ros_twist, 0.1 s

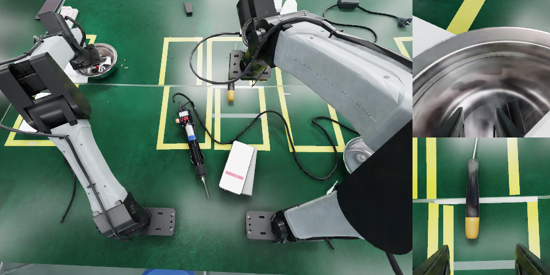R 418 -89 153, 49 2 -87, 0 -100 -3, 56. L 578 493 28, 56 27 -78, 42 -91 0, 26. Camera 53 4 559, 36 3 -93, 3 -100 -2

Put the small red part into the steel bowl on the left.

right_twist: {linear: {x: 0.000, y: 0.000, z: 0.000}, angular: {x: 0.00, y: 0.00, z: 0.00}}
right_gripper: {position: 0.056}
left_twist: {linear: {x: 0.008, y: 0.008, z: 0.120}, angular: {x: 0.05, y: -0.11, z: 0.00}}
left_gripper: {position: 0.026}
